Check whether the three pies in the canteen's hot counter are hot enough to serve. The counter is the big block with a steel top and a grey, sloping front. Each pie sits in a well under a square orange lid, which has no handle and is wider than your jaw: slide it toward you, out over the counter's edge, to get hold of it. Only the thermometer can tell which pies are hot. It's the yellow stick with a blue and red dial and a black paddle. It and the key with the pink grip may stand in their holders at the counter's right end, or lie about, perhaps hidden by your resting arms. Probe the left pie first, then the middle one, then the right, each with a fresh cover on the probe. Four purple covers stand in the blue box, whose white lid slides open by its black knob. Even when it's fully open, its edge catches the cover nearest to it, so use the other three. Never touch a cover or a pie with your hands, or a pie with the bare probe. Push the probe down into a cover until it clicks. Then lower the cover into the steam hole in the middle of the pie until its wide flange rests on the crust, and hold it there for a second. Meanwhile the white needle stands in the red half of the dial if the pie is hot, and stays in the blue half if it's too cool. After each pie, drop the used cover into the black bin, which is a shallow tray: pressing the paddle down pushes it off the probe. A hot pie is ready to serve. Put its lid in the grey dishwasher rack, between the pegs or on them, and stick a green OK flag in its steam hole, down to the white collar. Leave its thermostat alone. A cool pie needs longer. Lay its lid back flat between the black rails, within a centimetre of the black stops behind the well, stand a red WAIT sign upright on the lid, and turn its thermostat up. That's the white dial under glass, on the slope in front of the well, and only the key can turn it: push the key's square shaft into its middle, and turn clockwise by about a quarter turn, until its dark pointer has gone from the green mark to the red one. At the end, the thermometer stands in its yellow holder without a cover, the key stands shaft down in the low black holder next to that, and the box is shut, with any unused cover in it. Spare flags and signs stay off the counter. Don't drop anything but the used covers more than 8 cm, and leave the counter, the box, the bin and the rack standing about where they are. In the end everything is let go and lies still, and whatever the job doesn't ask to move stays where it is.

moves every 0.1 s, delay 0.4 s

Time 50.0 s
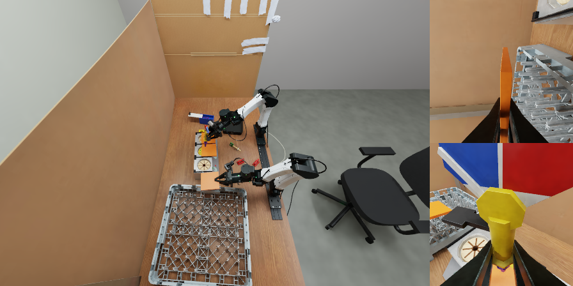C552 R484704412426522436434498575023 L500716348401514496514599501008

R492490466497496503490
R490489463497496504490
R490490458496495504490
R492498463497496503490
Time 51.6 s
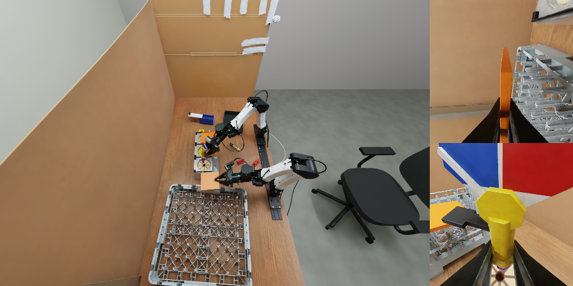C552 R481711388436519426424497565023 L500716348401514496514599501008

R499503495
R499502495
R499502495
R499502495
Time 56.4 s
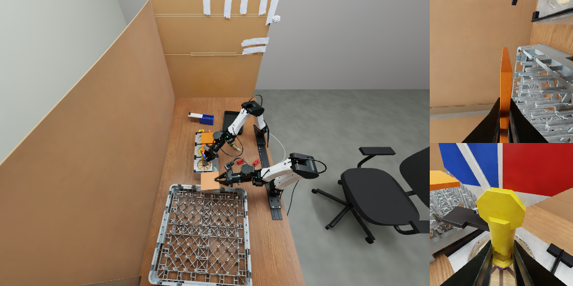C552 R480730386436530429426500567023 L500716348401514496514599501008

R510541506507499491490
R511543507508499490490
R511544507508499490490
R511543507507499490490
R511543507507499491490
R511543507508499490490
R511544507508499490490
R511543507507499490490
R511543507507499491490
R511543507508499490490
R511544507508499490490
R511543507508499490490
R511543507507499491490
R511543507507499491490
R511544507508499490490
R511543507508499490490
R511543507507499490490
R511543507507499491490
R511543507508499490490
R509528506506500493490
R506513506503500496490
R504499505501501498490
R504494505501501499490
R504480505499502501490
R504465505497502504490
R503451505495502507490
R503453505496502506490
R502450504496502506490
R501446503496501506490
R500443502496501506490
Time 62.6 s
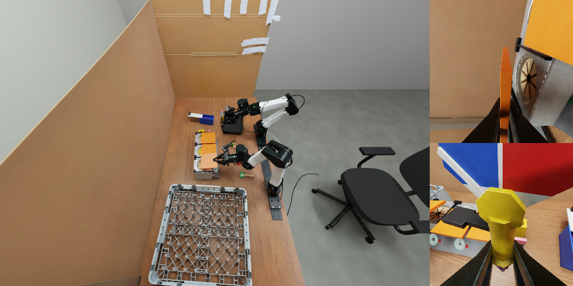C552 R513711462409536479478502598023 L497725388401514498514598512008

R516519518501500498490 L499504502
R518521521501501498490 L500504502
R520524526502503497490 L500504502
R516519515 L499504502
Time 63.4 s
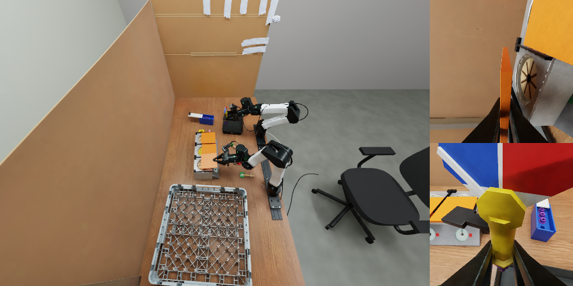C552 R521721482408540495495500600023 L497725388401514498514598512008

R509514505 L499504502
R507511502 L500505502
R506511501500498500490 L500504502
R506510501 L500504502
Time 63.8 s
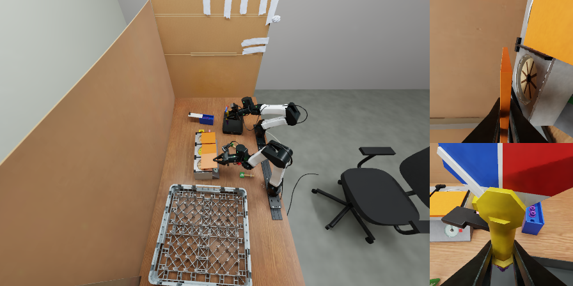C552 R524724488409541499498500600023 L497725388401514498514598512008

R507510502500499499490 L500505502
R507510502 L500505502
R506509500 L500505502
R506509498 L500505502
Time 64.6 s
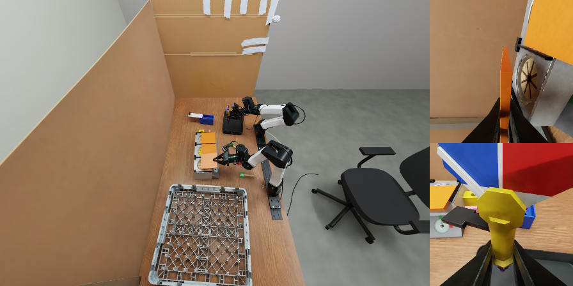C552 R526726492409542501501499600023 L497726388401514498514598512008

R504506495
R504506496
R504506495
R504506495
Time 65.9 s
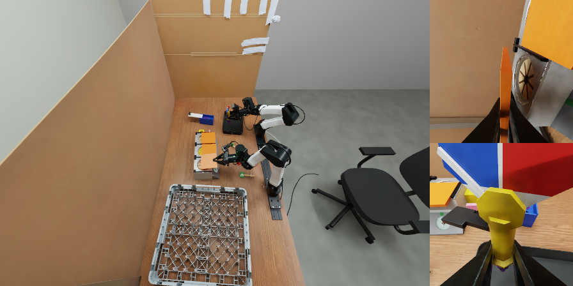C552 R526728491409542499499499600023 L497727388401514497514598513008

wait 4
L500505491
L501510481
L502517483
L503526484497501496492
L504525488495502496492
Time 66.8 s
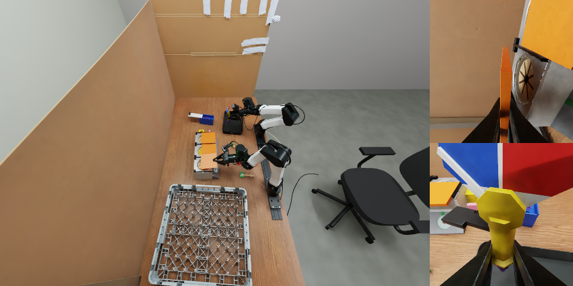C552 R527728491409542499498499600023 L497726388401513497513598514008

L505520486494502496492
L503513491489502498492
L501508499485502499492
L501509502486502498492
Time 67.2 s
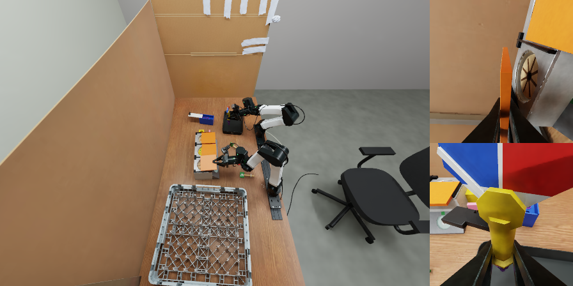C552 R527728491409542499498500600023 L496728385401511497510598516008

L501509501490501497492
L500505501494501498540
L500503501496501499540
L501504500497501498535
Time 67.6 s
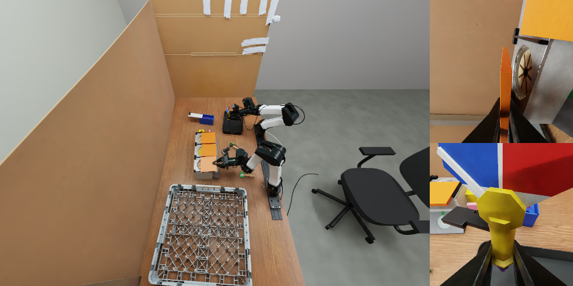C552 R527728491409542499498500600023 L496730384401511496511599508008

L502505500497501498510
L502505500497501498505
L502504500497501498500
L502504500497501498500
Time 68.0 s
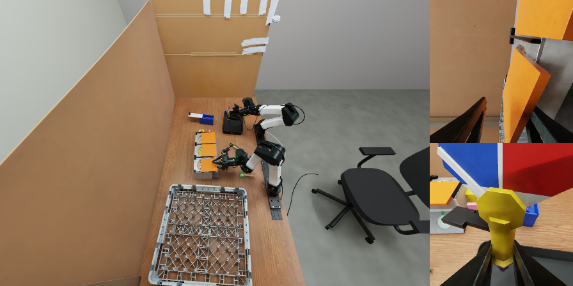C552 R527728491409542499498500600023 L496730384401511496511599506051

L502504500497501498500
L506511498498501498500
L510517497498501497500
L514514497504500498500
L518509496509499498500
L521508496515498498500
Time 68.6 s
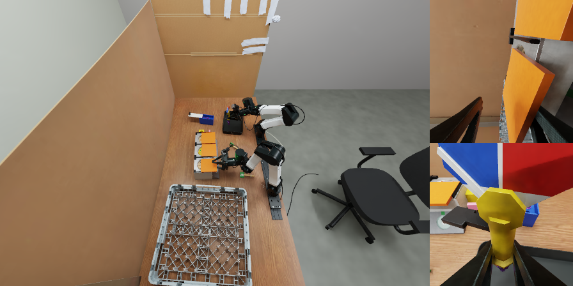C552 R527728491409542499498500600023 L496730384401511497511599506055

L524508495520497499500
L524505495523497500500
L523505494523496499500
L518505493519497499500
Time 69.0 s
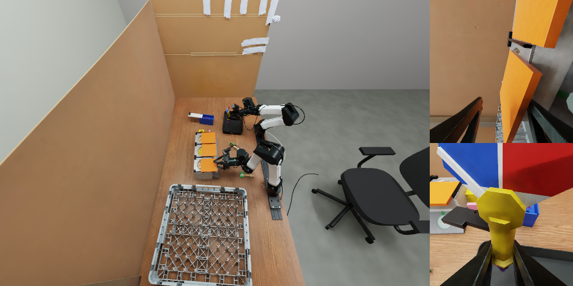C552 R527728491409542499498500600023 L499732386401511498511599513055

L515502492515497500500
L510501492512497500460
L508502492510497499460
L506501491514497499472
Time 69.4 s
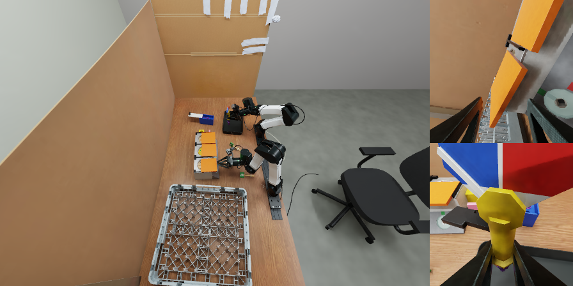C552 R527728491409542499498500600023 L505734387401511499510594533055

L505501491517497499491
L504501491521497499500
L504502491523497500500
L500503494522498499500
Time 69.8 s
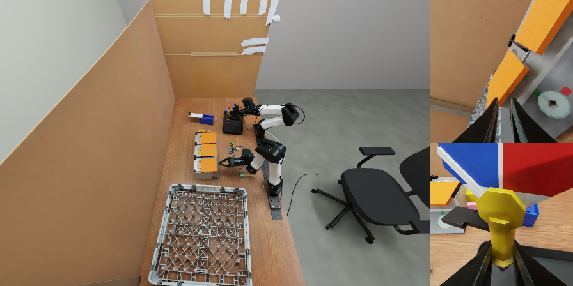C552 R527728491409542499498500600023 L506734386401511497508589545011

L495505498520499499500
L492505499521499499500
L489504499523498499500
L489505498521498499500
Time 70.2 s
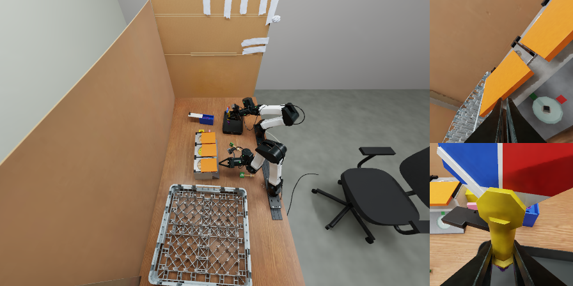C552 R527728491409542499498500600023 L506733386401510497506577563006

L491506498519499498500
L487507497516499498500
L482506497514500498500
L478506497513500499500
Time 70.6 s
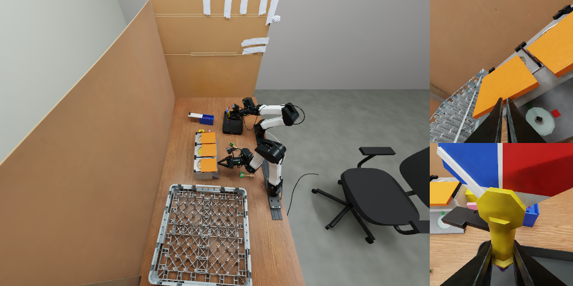C552 R527728491409542499498500600023 L504733387401510497503562578006

L477507497513500499500
L479507498511501498500
L481506498510501498500
L488506498506501498500
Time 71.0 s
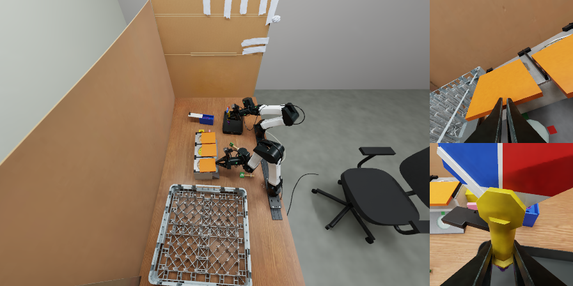C552 R527728491409542499498500600023 L499733386401510496501548587006

L492506498504501498500
L497507497
L498508496
L507506495502500498500
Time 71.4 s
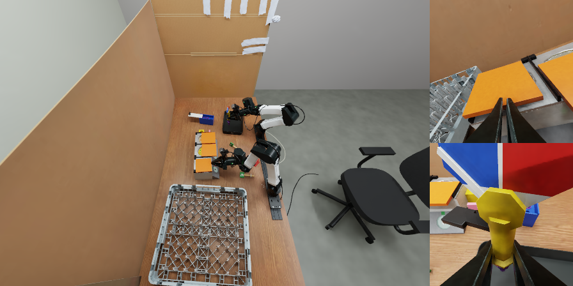C552 R527728491409542499498500600023 L493732387401509496500538592006

L515504495504500499500
L522504494506500498500
L527503494508499498500
L528493497507500498500
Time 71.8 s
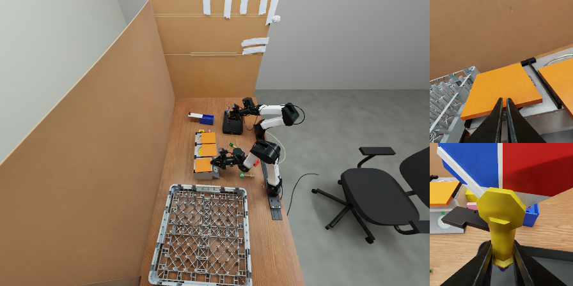C552 R527728491409542499498500600023 L492732387400509496500536593006

L528486498504500498500
L521474514504505497494
L514465530505510497494
L511458543508515497500
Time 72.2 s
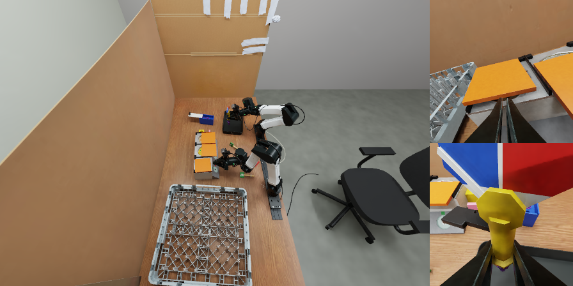C552 R527728491409542499498500600023 L499733388401511498502530595006

L510452553510519497500
L513455557510521495500
L514456559510522494500
L513466555509521494500
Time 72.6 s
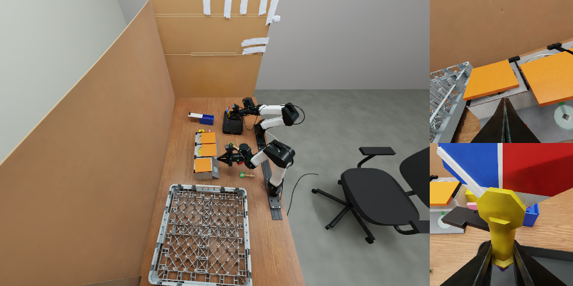C552 R527728491409542499498500600023 L504725395402518506511529595000

L512474551508520494500
L511483545505518493500
L512485544504517493500
L512486545504517494500
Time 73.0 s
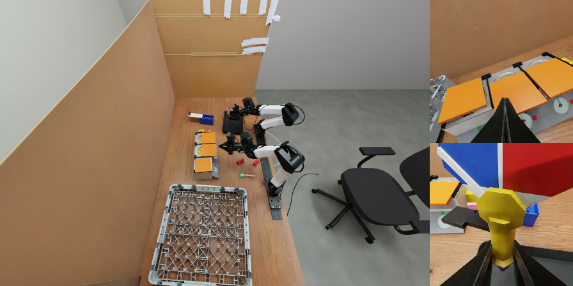C552 R527728491409542499498500600023 L507713414407524526532521592000

L512489546504517493500
L512494546503517493500
L512495547503518493500
L513496546503518493500
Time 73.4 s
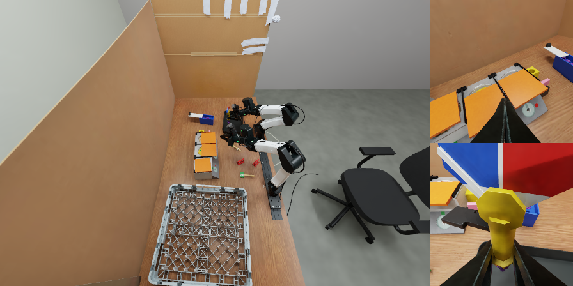C552 R527728491409542499498500600023 L509706427414527542547515587000

L513498547503518492500
L514499548503518492500
L515501547503518492500
L515503547502518492500
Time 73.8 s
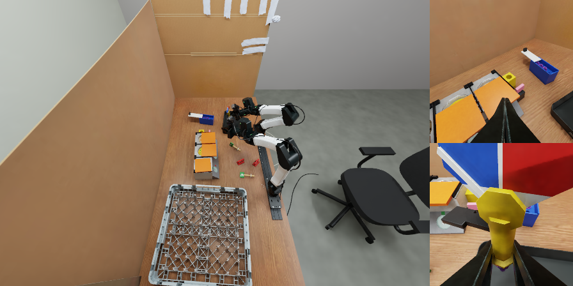C552 R527728491409542499498500600023 L512703442423531556561509579000

L515504547502518493500
L515504547502517493500
L516506546502517493500
L516506545502517493500
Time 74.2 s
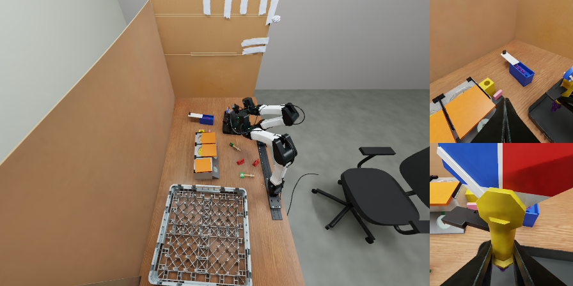C552 R527728491409542499498500600023 L514701456435534568573501569000

L514506539502516493500
L513510533502514494500
L512512527502512495500
L510513519501509496500
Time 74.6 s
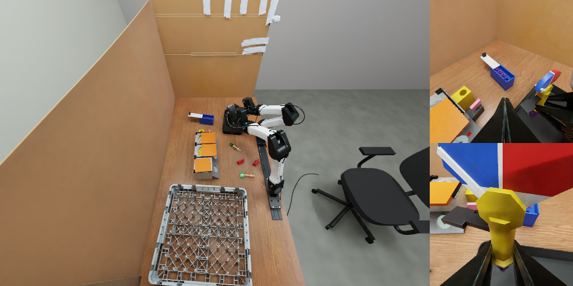C552 R527728491409542499498500600023 L517701471448534578582495557000

L509515511500506497500
L507514505499504498500
L505515502498503498500
L505519500497503498500
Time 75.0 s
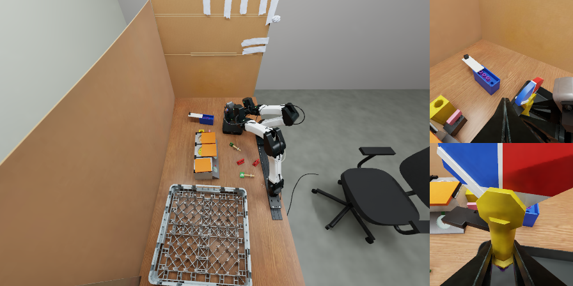C552 R527728491409542499498500600023 L519703480458535584587490548000

L505522500497503498500
L505526499497503497500
L506531498495503496500
L506533497494503496500
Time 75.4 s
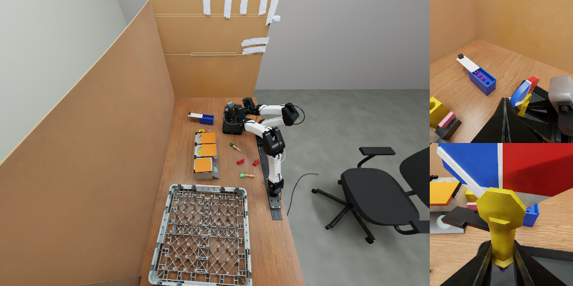C552 R527728491409542499498500600023 L520704481459534585588489547000

L505530498495502497500
L505526498495502497500
L505525498495502497500
L505524498496502497500
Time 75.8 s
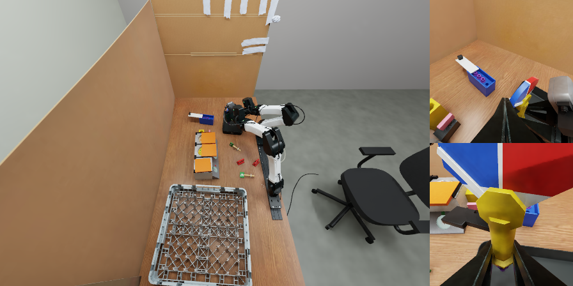C552 R527728491409542499498500600023 L520705481459533585588489546000

L504524498496502497500
L504524498495502497500
L504523498495502497500
L504523498496502497500
L504523498496502497500
L504523498495502497500
L505523498495502497500
L504523498496502497500
L504523498496502497500
L504523498495502497500
L504523498495502497500
L504522498496502497500
L504522498496502497500
L504523498495502497500
L504523498495502497500
L504523498496502497500
L504522498496502498500
L504522498495502497500
L505523498495502497500
L504522498496502498500
L504522498496502498500
L504522498496502497500
L504523497495502497500
L504523497495502497500
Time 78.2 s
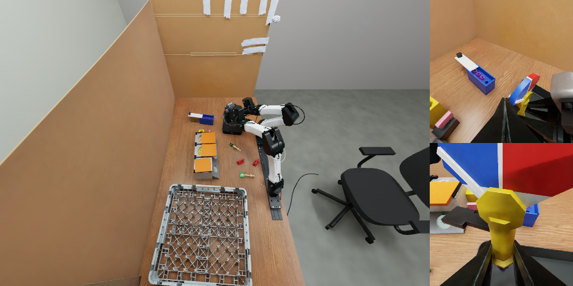C552 R527728491409542499498500600023 L521705481459534585588489546000

R500499500 L505525497495503497500
R500498500 L505529497495503497500
L507534496495503497500
R499498501 L507538495494503497500
R499498501 L508541495493504496500
R499497501 L508541495493504496500
R499497501 L508540496494504496500
R499497501 L508539496494503497500
R497490500502499503490 L507537496495503497500
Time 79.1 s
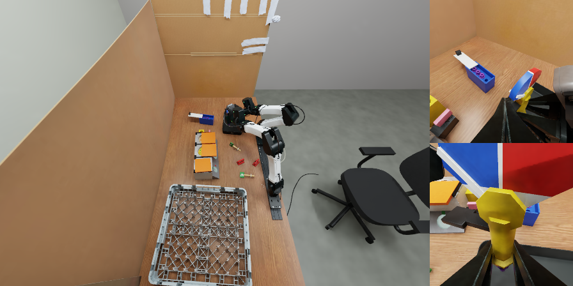C552 R527728491410543498498500600023 L521710481460535585588488546000

R496484499502498505490 L507536496495503498500
R496485499502498504490 L510546494492503496500
R496486500502499504490 L512557492488504493500
R496486501502499504490 L512552492489503494500
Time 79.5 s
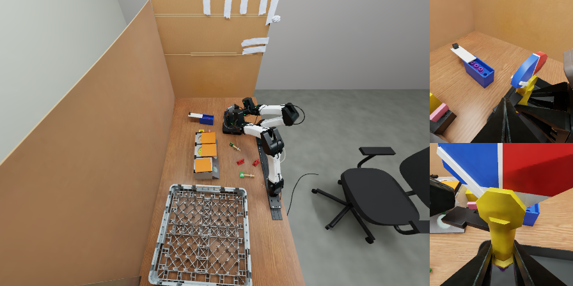C552 R527728491410543498498500600023 L522715480461537585588488545000

R496486501502499504490 L511546492490503494500
R497490501502499503490 L507527493493503496500
R498495501501500502490 L504512493496502498500
R499498502501501501490 L503502494497502499500
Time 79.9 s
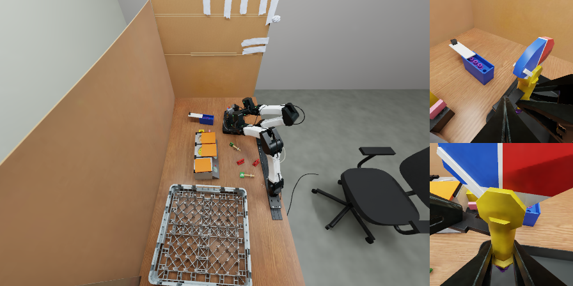C552 R527729491410543498498500600023 L522719480462538584588488545000

R499498502 L500487494500501500500
R499497502 L497472495502501502500
R498495502 L495461496505501503500
R498495502 L495457497505501503500
